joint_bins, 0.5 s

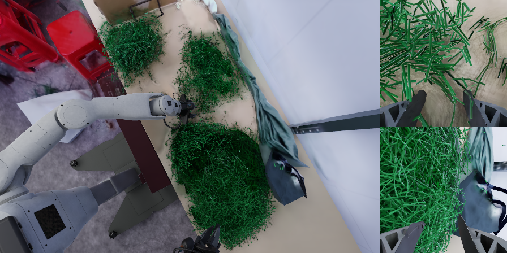R joints -16 5 17 -117 7 13 40, 481 -336 262, 73 18 -66, 67 1 75, 36. L joints 13 -71 23 -43 -101 25 -2, 674 123 13, 55 -25 -80, -42 -91 -1, 38. Camera 565 -10 1029, 4 7 -100, 86 -51 0

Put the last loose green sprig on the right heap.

128 128 128 128 128 128 128 115 128 128 128 129 129 128 126 0
